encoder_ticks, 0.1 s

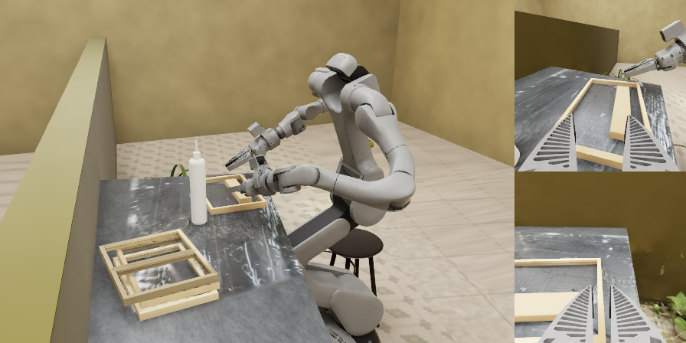R joints -153 -29 32 -163 47 -20 -24, 341 -316 65, 86 -4 -50, -5 -100 0, 29. L joints 74 54 11 -131 -35 30 -45, 393 -26 82, 20 -89 -41, -98 -21 -1, 88. Camera 914 1629 780, -32 -88 -34, -94 34 0
307,1714,2407,193,2581,1822,1775,29,2891,2666,2171,557,1645,2389,1532,88

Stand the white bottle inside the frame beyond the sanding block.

307,1714,2407,193,2581,1822,1775,31,2947,2683,2102,583,1623,2353,1516,96
